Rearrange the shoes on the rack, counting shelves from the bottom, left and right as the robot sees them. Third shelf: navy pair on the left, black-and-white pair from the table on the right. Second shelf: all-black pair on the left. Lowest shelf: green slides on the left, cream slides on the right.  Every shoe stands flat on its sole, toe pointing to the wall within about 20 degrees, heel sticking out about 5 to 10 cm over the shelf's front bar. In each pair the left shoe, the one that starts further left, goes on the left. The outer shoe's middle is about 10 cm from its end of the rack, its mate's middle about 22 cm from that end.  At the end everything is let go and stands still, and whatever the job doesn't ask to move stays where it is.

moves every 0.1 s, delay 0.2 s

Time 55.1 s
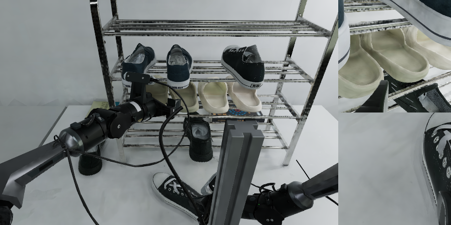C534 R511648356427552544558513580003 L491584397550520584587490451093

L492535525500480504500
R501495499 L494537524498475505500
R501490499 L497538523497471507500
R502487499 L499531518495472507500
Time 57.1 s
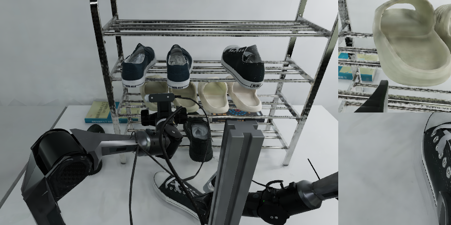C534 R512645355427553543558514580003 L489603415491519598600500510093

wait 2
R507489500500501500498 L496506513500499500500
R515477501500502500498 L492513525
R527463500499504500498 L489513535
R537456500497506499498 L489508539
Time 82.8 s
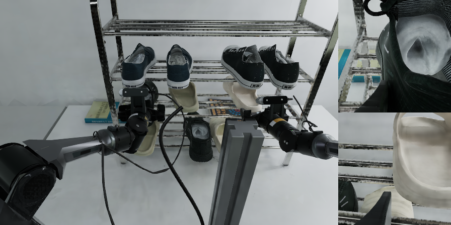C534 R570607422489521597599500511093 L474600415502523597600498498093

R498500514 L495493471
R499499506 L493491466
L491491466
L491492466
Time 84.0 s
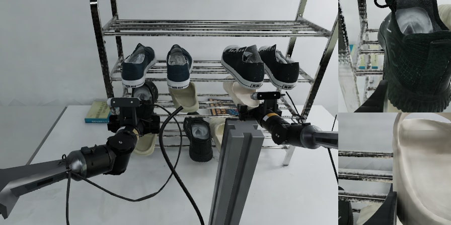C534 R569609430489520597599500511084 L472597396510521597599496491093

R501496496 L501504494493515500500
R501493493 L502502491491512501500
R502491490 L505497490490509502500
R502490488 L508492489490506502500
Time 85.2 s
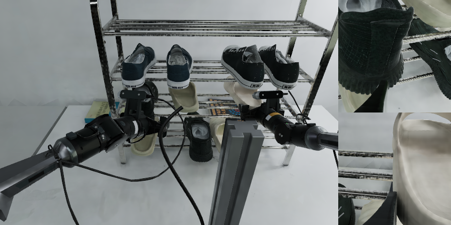C534 R570606427489521597599500511084 L484599390532547582594491468093

L558528512500481505500
L557531511502480504500
L555532509504480503500
L547529507504482503500
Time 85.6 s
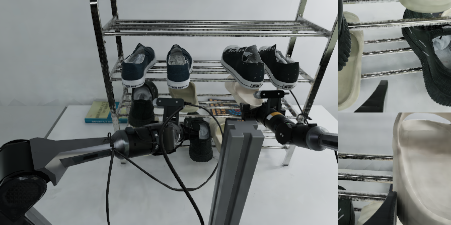C534 R570605427489520597599500511084 L505608391516553583599496484093

L540526506505485502500
L531520505505488502500
L524516504504490502500
L512507503503493501500
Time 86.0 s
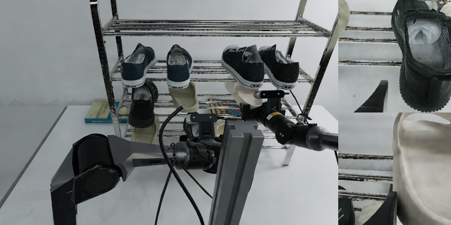C534 R570606426489520597599500511084 L522620392499551586600500502093

L503501503502496501500
L497498503
L496497502
L496498502
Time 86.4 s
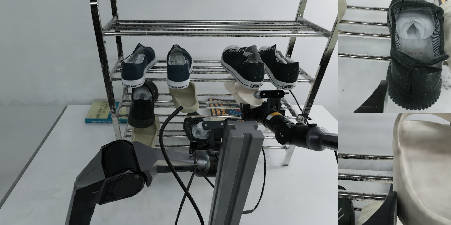C534 R570606426489520597599500511084 L528623392493549587600500508093

L497498502
L497498502
L498498502
L499499502
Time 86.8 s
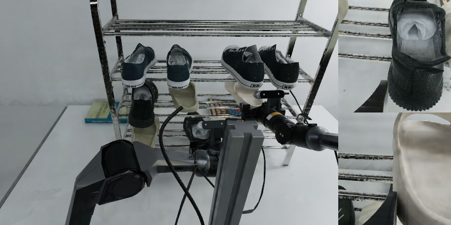C534 R570606426489520597599500511084 L527623392492548587600500509093

L499499501
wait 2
R501498488503500501490 L498509511
R502495475506500501490 L497518522
R504493460508499502490 L496526530
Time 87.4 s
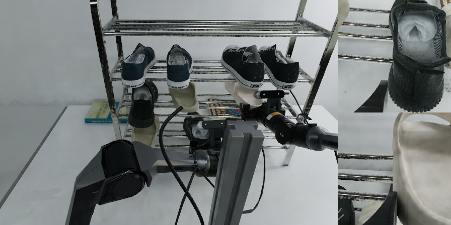C534 R570606426489520597599500511084 L527623393492548588600501509093

R505490452509499502490 L497530533500501500500
R507491443506498502490 L499529531
R506494438504497500490 L500527529
R507496435501496499490 L501521523
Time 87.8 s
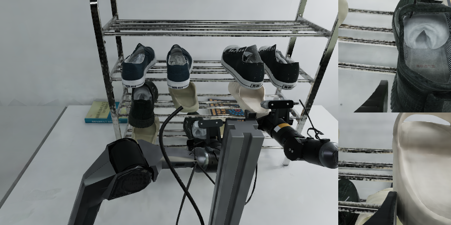C534 R571605412489514598599501512084 L525629403490547588599501511093

R507499433498495498490 L502515518
R508499433497495498490 L503507511
R508499434496496498490 L505503505
R508501436495497497490 L505502501
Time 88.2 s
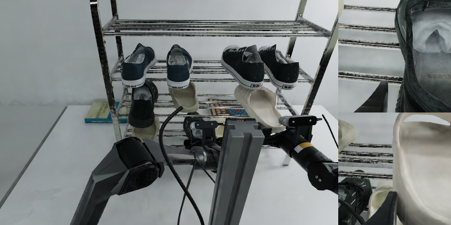C534 R573601390484511598599501516084 L523636410489547588599502511093

R508503436495498497490 L505501500
R508508442494499497490 L504502499
R507514449492500497490 L504502499
R505521461491501497490 L504502499500501499460
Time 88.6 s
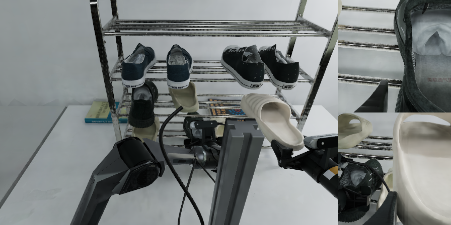C534 R575599367479513597598501521084 L524636411490547588599502511093

R503524469490501498490 L502501500500500500460
R504528484491502498490 L502500500500500500460
R506533495490503498490 L501501500500500500460
R510537510492506498490 L500501499500500500460
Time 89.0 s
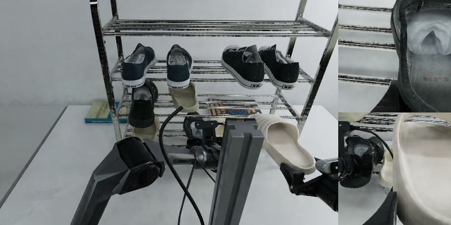C534 R577606354480522595598499521084 L525637411491547588600501510076

R512539519494508498490 L500501499500500500460
R515536531497509499490 L500498499
R515530539500509499490 L501494498502500500490
R513522543503509500490 L501493497
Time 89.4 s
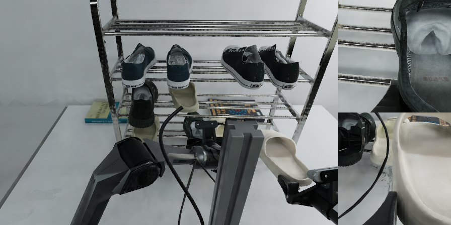C534 R579618356485531594599499516084 L525637411491547588599501510076

R510517543505508500490 L501492496503500500490
R507512540506506500490 L501492496503500500490
R505508538506506500490 L500492497
R503505537506504500490 L499492497
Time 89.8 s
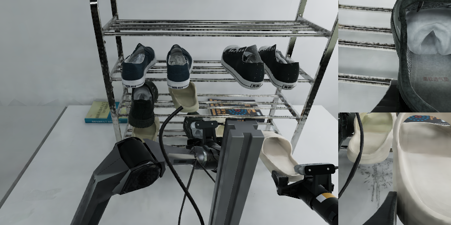C534 R582628369492531595600499509084 L525637411491547588599501510076

R501504537506503500490 L499492498
R497503537506501500490 L499492498
R496502539506501500490 L499492498
R497498544506502501490 L498493499
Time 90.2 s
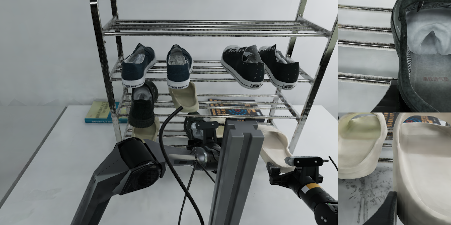C534 R584632380497528596600498504084 L525637411491546588600501510076

R496498547507501501490 L498493499
R496500549506501501490 L498493500
R497504549505501501490 L498494500
R498507541503501501490 L498494501
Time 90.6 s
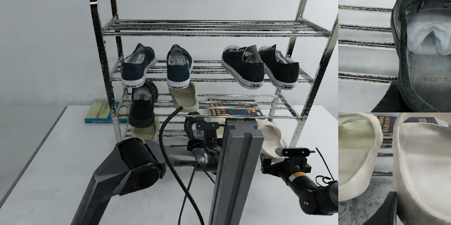C534 R584634393500526597600498501084 L525637410491546589600501509076

R499510533 L498495501
R499515521 L499497501
R499518513 L499498501
R499519507
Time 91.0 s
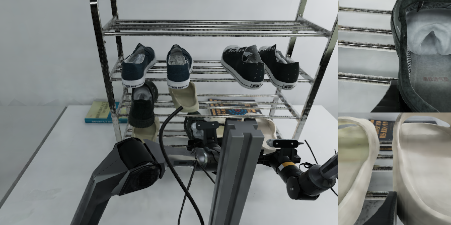C534 R583638406501524597600498499084 L525635410491545589600500510076

R499519505
R499516503
R500513502
R500510501
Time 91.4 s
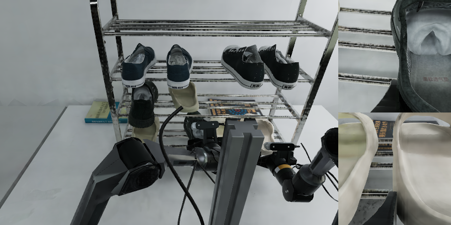C534 R583642408501521598600499499084 L525635410491545589599500510076

R500510500
R499509500
R499509500
R500509499
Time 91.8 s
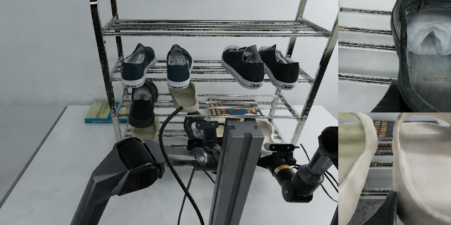C534 R583643409501520598600499499084 L525635410491545589599500510076

R500508499
R499506499
R499505499
R499504499
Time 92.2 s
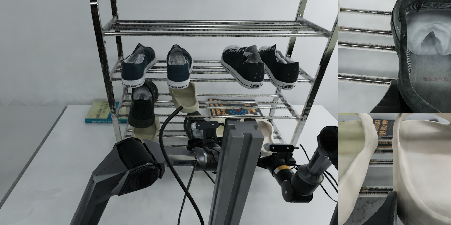C534 R584644409501521598600499499084 L525635410491545589600500510076

R499503499
R499503499
R499502499
R499502499
hold
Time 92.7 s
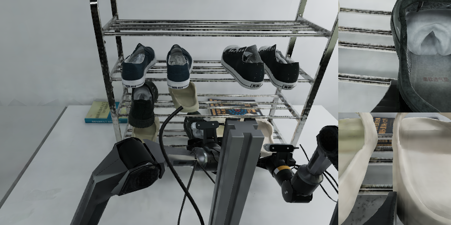C534 R584644409501522598600499499084 L525635410491545589600500510076

hold
hold
R500501499500500500514 L496497489500501501490
R500501499500500500510 L492493479
R500500500500500500509 L486489464499502503490
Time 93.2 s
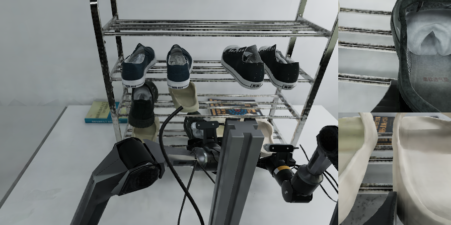C534 R584645409501522597600499499085 L525635410491545589600500510076

R500496500 L483487454498502503490
R501492490 L474485445497505503490
R501490479501500500500 L466486440495506502490
R501487472 L456487439493509501490
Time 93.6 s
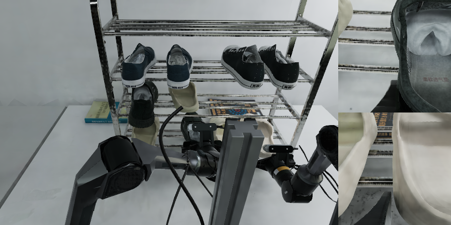C534 R584646408501525597600499499093 L520630399493545589600504506076

R501485470 L450489441491511500490
R500486475 L445489444490513500490
R501486480 L445490447490515499490
R496481491499501500500 L444489453490516498490
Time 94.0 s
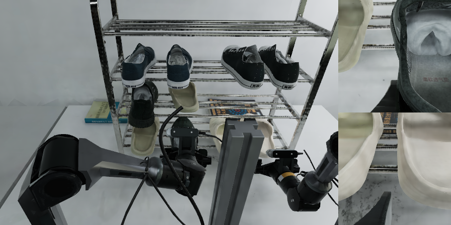C534 R582644399499525597600499501093 L504622380502550587600503496076

R491476498 L443489457491515498490
R475469506498500500500 L441491463491513498490
R462462513499499501500 L439494467492510498490
R449460517500499502500 L437498471492506499490
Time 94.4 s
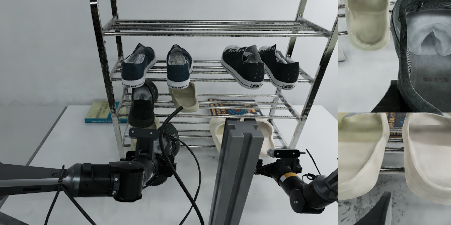C534 R579638396498527596600498503093 L482614366516556581598498482076

R441461518501499502500 L435501474493502500490
R437462517501499502500 L436502474494496501490
R436463517501499502500 L439499473497493501490
R435465515 L448497479499487502490
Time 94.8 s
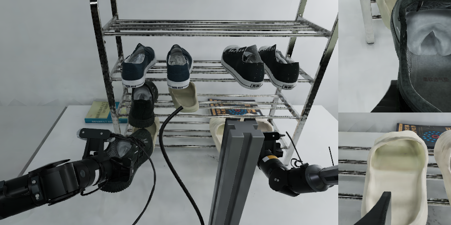C534 R561626401494526596600499506093 L457610358520561577598493480076

R434466513500499501500 L456492486503484503490
R437466512 L468485498506483504490
R441465511500500501500 L475479510509482503490
R449468511 L477475519511480503490
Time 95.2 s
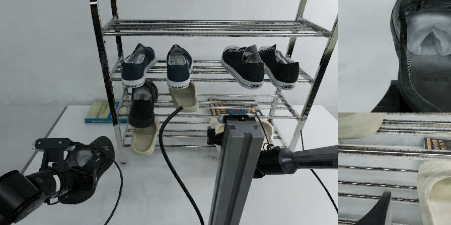C534 R538615407490526596600500510093 L435611351500563578600498501076

R455472510 L477474525511479503490
R465478508500501501500 L475473530509479504490
R472482507 L473472532508478504490
R485488504 L469472534508478503490
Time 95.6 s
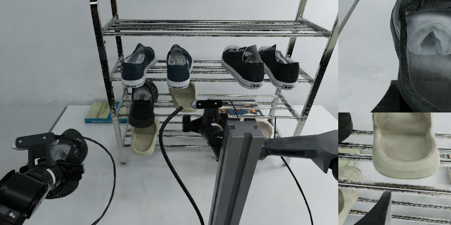C534 R519606411489526596599500512093 L423607353474557578596502530076

R495492503 L464473536508477503490
R501494501 L461475536508478502490
R502495501 L460477536507479501490
R502495501 L462479534507483501490
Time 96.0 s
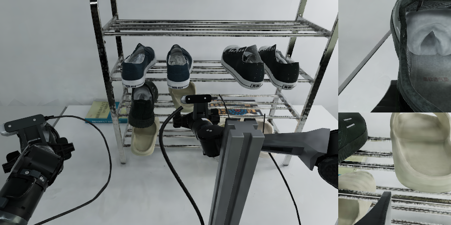C534 R513604412489527596599500512093 L410600360448552568582506558076

R502494501 L464482532506485500490
R501495501 L471485528505490500490
R501497501 L476488526505493500490
L487492521504498500490
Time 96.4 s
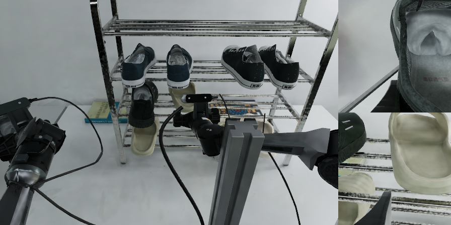C534 R514603413489526596599500511093 L397595366432549554564505576076

L495495519504501500490
L501497517503503500490
L502496516504504500490
L503496516504504500490
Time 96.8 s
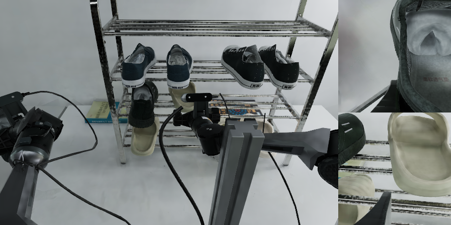C534 R514603413490526596599501511093 L391594369428549549559505581076

L503497516503504500490
L503498513503503499490
L502498508
L501499504
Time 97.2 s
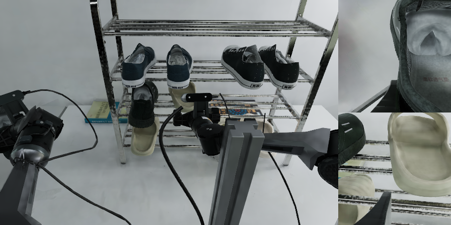C534 R514603413490526596599501511093 L392593371429548551560504580076

L501500502
hold
hold
hold
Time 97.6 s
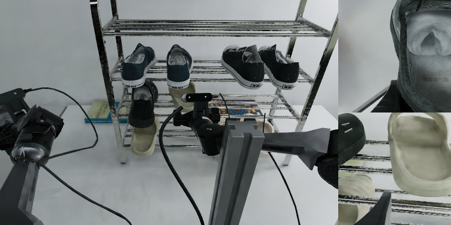C534 R514603413490526596599501511093 L392593373430547553561503579076

hold
hold
hold
R497507513
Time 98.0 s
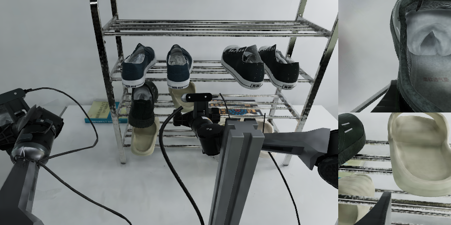C534 R514603413490526596599501511093 L392593373430548553561502579076

R495513525
R494516535
R493514539
R494508533
R494503527
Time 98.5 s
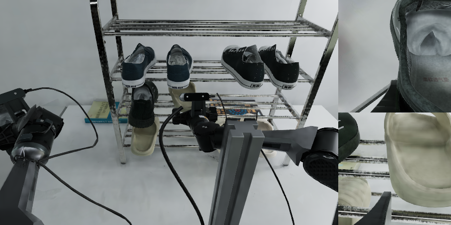C534 R513606420491527596600500509093 L392593373430548553561502579076

R496501516
R496500508
R497500502
R498501501
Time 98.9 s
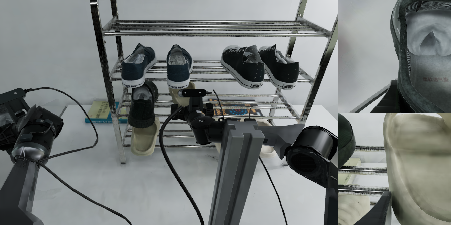C534 R512608428491527596600502509093 L392593373430548553561502579076

R498501501
R498501501
R498501501500499499460
R499501501500499499460
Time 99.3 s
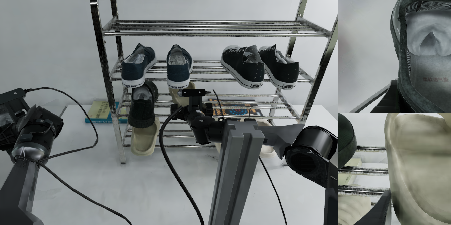C534 R512608428490526596600502510093 L392593373430548553561502579076

R500500501500500499460
R500500500500500499460
R500500500500500499460
hold
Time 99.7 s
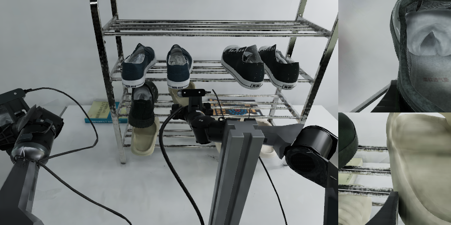C534 R511608429490526596599501510082 L392593373430548553561502579076

hold
hold
hold
R501497497
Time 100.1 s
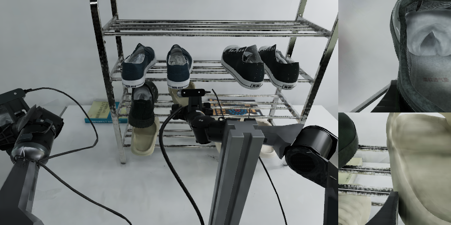C534 R511608429490526596599500511082 L392593373430548553561502579076

R501494493
R501492490
R503490488
R503491490
R504492493
R505493496
